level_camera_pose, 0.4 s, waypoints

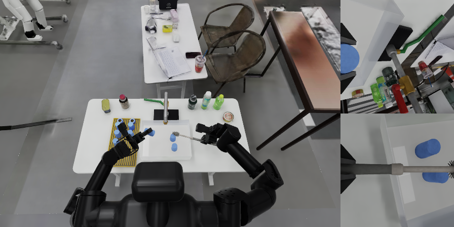R 232 1139 447, -33 94 7, 19 0 98, 15. L -126 1094 491, 58 45 69, 61 -79 0, 40. Camera 1252, 1 87 49, 100 -1 0
R558785362467594507519500598015 L469774373558545569561421500040

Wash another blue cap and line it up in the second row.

R558785362467594507519500598000 L446779368527564571590457504022
